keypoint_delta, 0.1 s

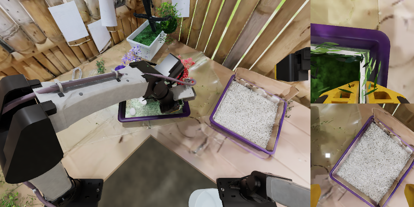R 363 243 224, 1 87 49, 100 -2 1, 93. L 77 464 247, 45 89 8, 19 -1 -98, 6. Camera 560, 0 87 49, 100 0 0

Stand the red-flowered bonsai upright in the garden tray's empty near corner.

R500500500504500500495500500 L500505500497500504499500492
